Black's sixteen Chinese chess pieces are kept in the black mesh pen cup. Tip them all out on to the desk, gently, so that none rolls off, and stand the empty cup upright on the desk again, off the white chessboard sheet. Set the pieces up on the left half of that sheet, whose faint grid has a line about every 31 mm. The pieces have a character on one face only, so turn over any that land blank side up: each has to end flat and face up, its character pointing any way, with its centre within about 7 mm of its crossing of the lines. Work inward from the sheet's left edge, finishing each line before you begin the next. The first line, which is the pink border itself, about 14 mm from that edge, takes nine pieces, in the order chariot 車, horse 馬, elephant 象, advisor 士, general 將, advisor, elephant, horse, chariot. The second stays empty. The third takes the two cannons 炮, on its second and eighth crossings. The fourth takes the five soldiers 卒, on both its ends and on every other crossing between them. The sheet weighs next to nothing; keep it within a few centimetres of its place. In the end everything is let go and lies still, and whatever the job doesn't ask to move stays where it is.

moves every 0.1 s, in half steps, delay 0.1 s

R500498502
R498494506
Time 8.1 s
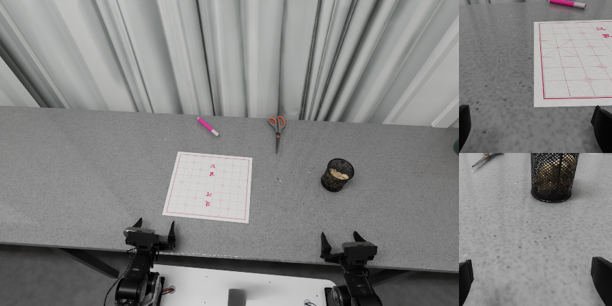C556 R589717318497535594600500504100 L440718329508534594599508489100

R497486512
R495476522
R494464534504500502500
R495452544508500502500
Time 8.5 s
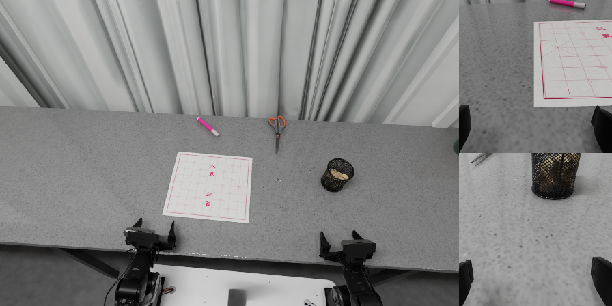C556 R589718319496538593600500504100 L440718329508534594599508489100

R497440556512500501500
R500432566514502501500
R505426576516504501500
R509430584518506501500
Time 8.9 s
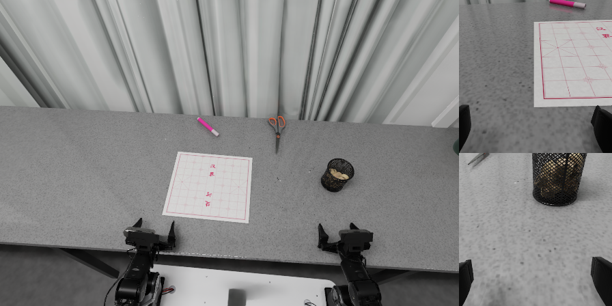C556 R588716326497540592600502503100 L440718329508534594599508489100

R513436589518508501500
R518444593518508501500
R524450593520510499500
R525458589520510499500
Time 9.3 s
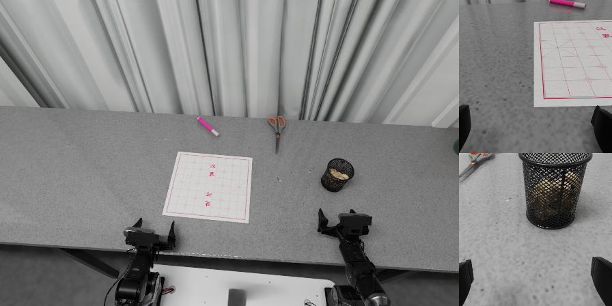C556 R590714338500539592600502499100 L440718329508534594599508489100

R529462582520512497500
R529464576520512497500
R528464566520510497500
R523462557520508497500
